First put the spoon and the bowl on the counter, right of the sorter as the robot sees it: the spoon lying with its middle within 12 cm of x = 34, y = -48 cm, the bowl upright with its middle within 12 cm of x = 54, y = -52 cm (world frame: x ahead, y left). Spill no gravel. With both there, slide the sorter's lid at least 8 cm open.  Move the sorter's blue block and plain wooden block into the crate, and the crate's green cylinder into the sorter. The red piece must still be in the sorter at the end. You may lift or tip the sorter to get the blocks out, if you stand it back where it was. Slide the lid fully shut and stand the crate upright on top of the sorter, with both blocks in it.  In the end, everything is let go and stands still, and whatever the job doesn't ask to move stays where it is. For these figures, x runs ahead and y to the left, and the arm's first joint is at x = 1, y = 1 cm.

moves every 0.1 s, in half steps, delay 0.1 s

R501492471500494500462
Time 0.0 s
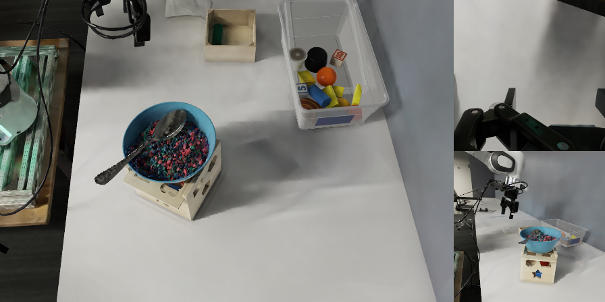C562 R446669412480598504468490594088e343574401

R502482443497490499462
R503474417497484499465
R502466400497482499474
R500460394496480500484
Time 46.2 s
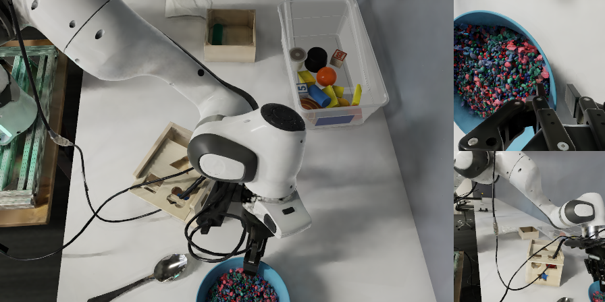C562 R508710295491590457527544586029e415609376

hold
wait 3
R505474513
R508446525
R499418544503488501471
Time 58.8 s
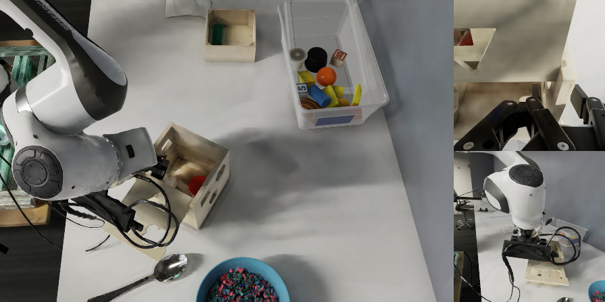C562 R459693350526583550412499548040e369576390

R513530505
R512524502
R509522501
R509520501
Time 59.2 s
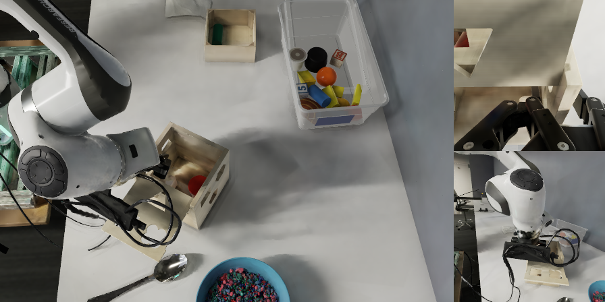C562 R459695351526583550412498548040e369576390

R509518501
R507516501
R504512500
R502506499
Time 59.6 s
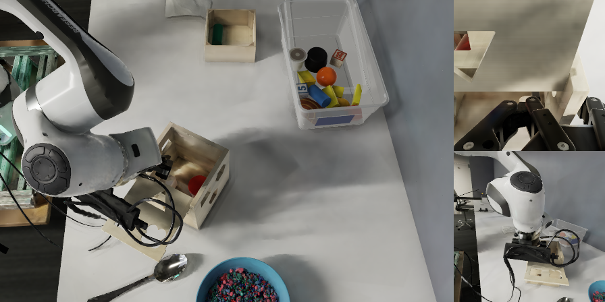C562 R460697351526584548412500548040e370576390

hold
hold
hold
hold
R500498500500502500460
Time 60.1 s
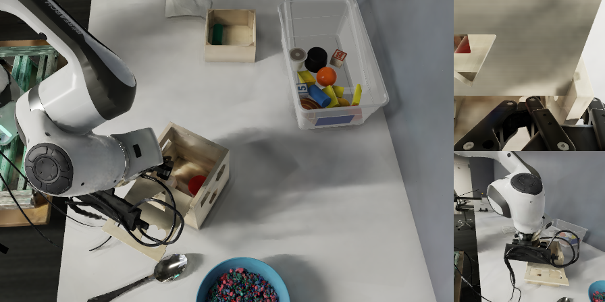C562 R460698351526584548412500548040e371576389

R500498500500502500460
R500498500500502500463
R500498500500500500472
R498498501500500500481
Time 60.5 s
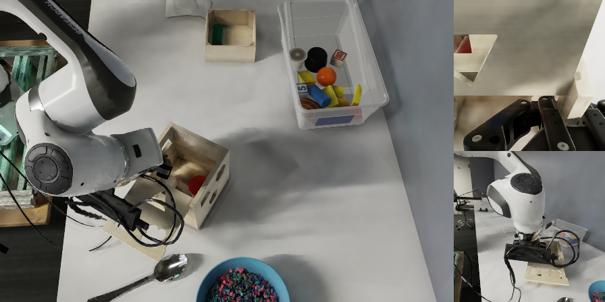C562 R461698351526584548413500549015e370576389

R498498501500500500489
R498498501500500500489
R498498501500500500489
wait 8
R499474503495500504490
R500450504488500507490
R498436512474498515490
R501428519463496520490
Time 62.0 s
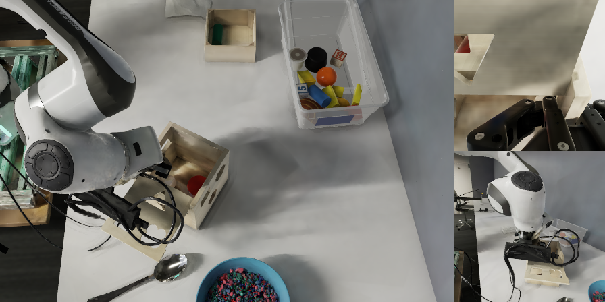C562 R460696351523587545412498548012e368576391

R502432527455494521490
R502440532452492520490
R497452534449490519490
R492462533449490519490
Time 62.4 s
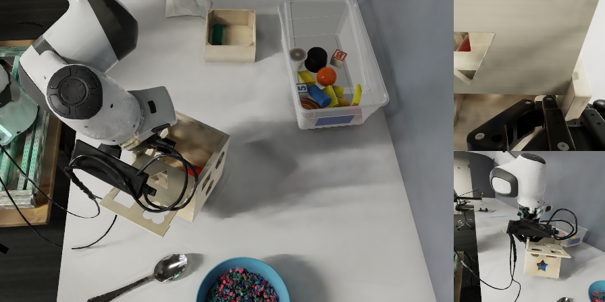C562 R459689356509596525410497543012e362574398

R490468532449488517490
R490472534448486515490
R490476534449486512490
R490478534448484511490
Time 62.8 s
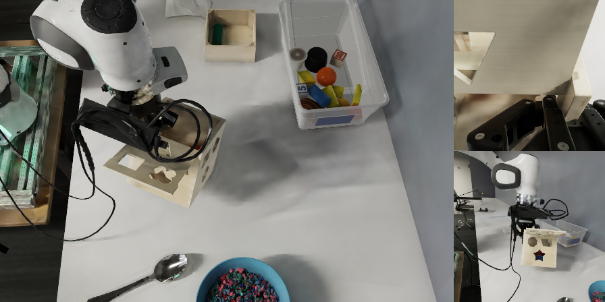C562 R456687363497600501407497536012e357573404

R490480534447484509490
R490480534447482509490
R490482534447482507490
R490480534447480507490
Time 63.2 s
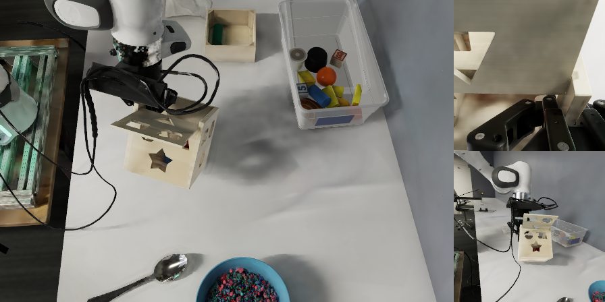C562 R453688369491597477404497526012e353573409

R488482533446482505490
R488480533446482505490
R486480529445482503490
R487478527443482504490
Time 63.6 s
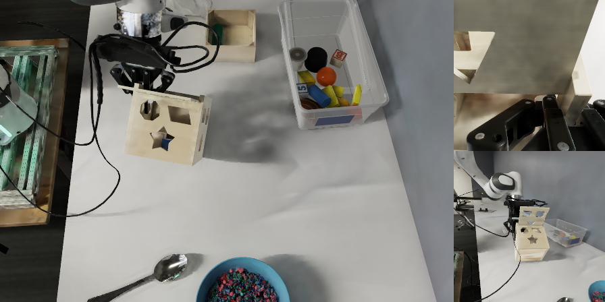C562 R451690375490589456401498517012e352574413

R490478523442484500490
R495480524442484500490
R498484522443486498490
R503490523443486498490
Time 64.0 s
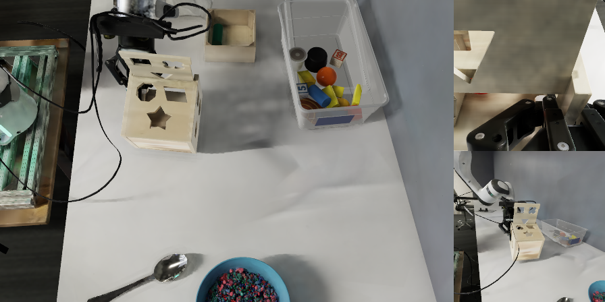C562 R446691381494572431400497506012e353574416

R510494520445488497490
R516498517448490495490
R521498513452494494490
R526496511458496493490
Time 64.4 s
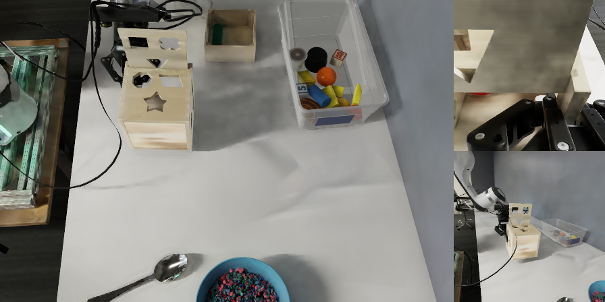C562 R443693382498555416400497501012e360574416

R532494510462498492490
R537494511467498492490
R537492511468500491490
R535492512470500491490
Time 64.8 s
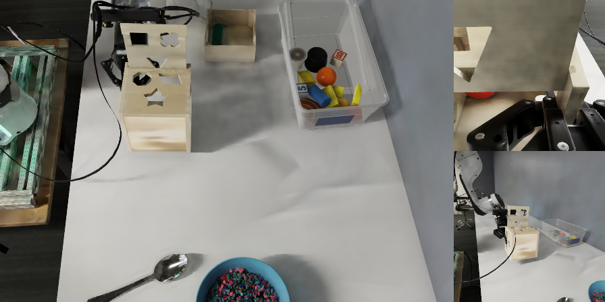C562 R442696382500539408400496499012e374577411

R534490510471500492490
R534490510473500492490
R533488506473500492490
R532488504473500492490
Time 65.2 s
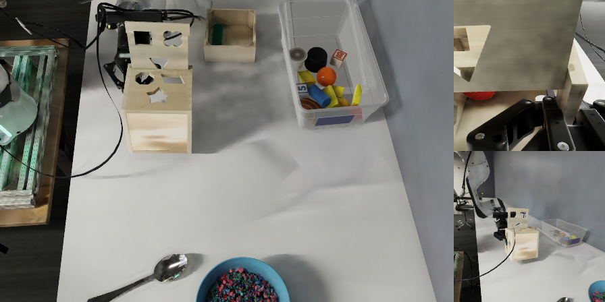C562 R443697383500529404400496499012e386580408

R530486499473500492490
R528484495472500490490
R529484492472500490490
R529482490472500490490
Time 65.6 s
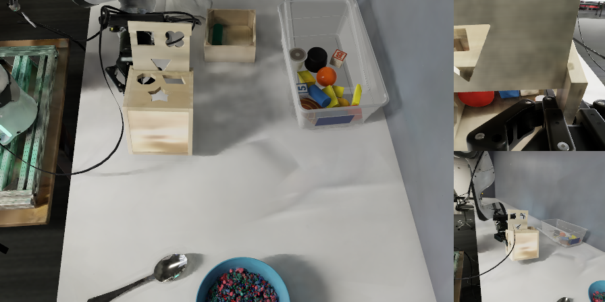C562 R443698381500521402400496499012e393584406

R529480490472500490490
R528478489472500490490
R527478491473500492490
R527476491473500492490
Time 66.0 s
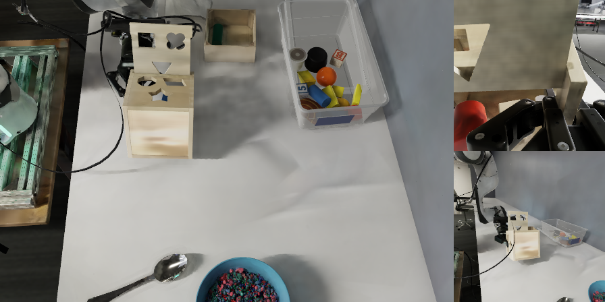C562 R443698379500510401400496499012e400588406

R526478494475498491490
R526478494475498491490
R523480499479498491490
R522482502484498492490
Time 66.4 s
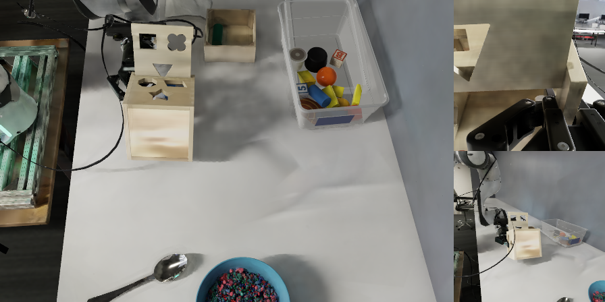C562 R444697377500503400400496499012e404591406

R524482505487498490490
R524480505488498492490
R524480505490498491490
R522480506490500491490
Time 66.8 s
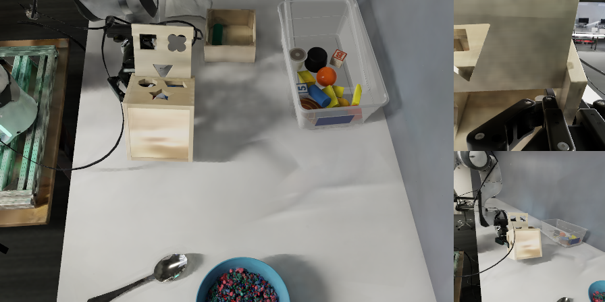C562 R444697377501501400400496499012e405592406

R519484505491500493490
R512490504494500496490
R505498502
hold
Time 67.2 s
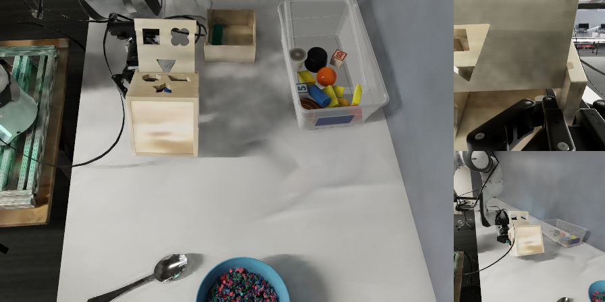C562 R447695377501497400400500499012e407594406

hold
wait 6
R500484485513500499490
R499472470524500501490
R500480463539500501490
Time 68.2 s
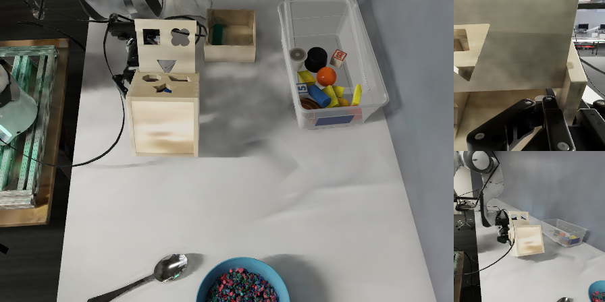C562 R447695377501499400400500499012e404592406

R496486458550500501490
R492484469555502501490
R487480479556504501490
R488474487556506501490
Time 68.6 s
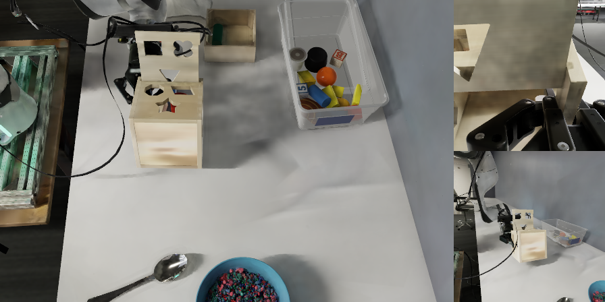C562 R449696372498521402400500502012e392583405

R493472492556506499490
R498472490555508497490
R501474487554510495490
R506474482553512493490
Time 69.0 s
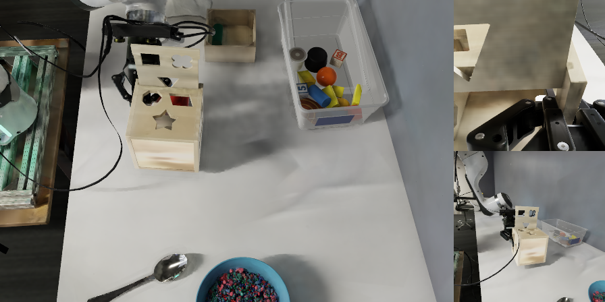C562 R448694371491550414400499509012e372576409

R509476481555512491490
R514476481554512489490
R518474480553512487490
R522472480552512485490
